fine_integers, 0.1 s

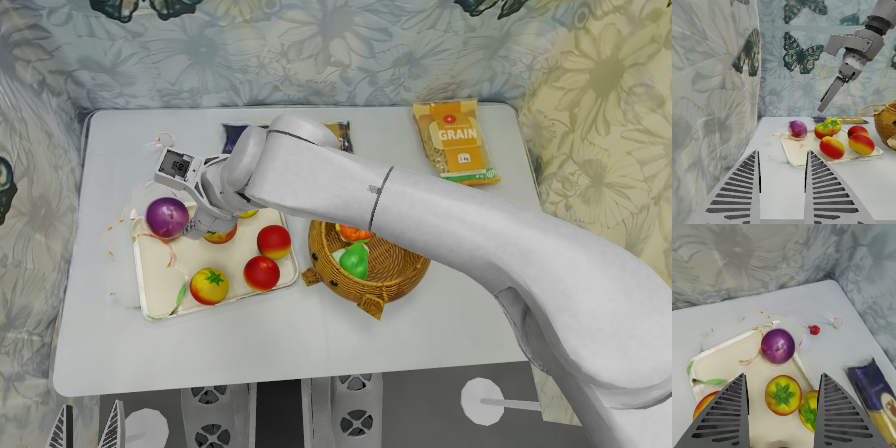R 599 123 145, 26 42 -87, 93 -34 12, 93. L 280 263 134, 98 0 -17, 0 -100 0, 61. Camera 297 -37 829, 35 -11 -93, -8 -99 9
59892,12269,14456,-23181,-16828,-6987,9332,27981,26340,13369,-24062,-63,-20167,6058

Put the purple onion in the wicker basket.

59997,15987,11477,-24348,-14974,-7372,9412,27980,26350,13379,-24060,-52,-20158,6036
